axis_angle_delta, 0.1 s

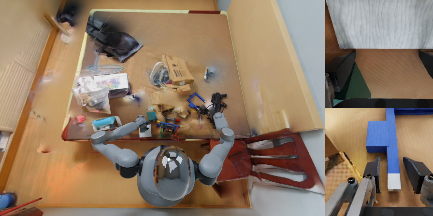R 592 -304 14, 51 59 -63, 75 -66 -1, 35. L 365 242 6, 17 3 -99, -17 99 0, 90. Camera 68 44 1454, 32 2 -95, 8 -100 1

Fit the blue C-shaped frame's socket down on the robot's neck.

right position: 0.0 -0.1 -0.4; rotation: -0.53 0.63 -0.56 0.5; gripper: 3.5
left rotation: -0.46 0.40 0.80 0.1; gripper: 9.0
